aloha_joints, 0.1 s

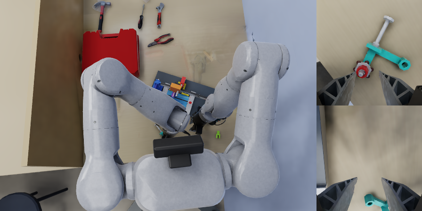R joints 25 -81 -91 -122 -82 15 -7, 210 -137 41, -14 35 -92, -94 25 24, 35. L joints -12 -91 42 -116 110 -46 17, 170 -20 65, -12 8 -99, 82 -55 -14, 34. Camera 22 50 1057, 30 -3 -95, -10 -99 0
[-0.212, -1.595, 0.728, -2.025, 1.917, -0.805, 0.298, 0.41, 0.441, -1.406, -1.585, -2.130, -1.425, 0.264, -0.123, 0.43]

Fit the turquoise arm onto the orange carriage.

[-0.219, -1.611, 0.741, -1.981, 1.704, -0.806, 0.201, 0.43, 0.457, -1.369, -1.600, -2.163, -1.307, 0.214, -0.117, 0.44]
